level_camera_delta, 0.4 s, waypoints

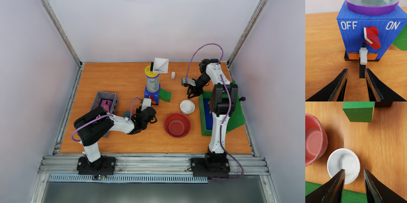R 213 867 554, -47 86 -21, 2 24 97, 30. L -46 894 489, 11 49 86, 99 2 -14, 30. Camera 966, -1 86 51, 100 1 0

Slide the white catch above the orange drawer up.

R500500500500500500499 L516508527502504498499
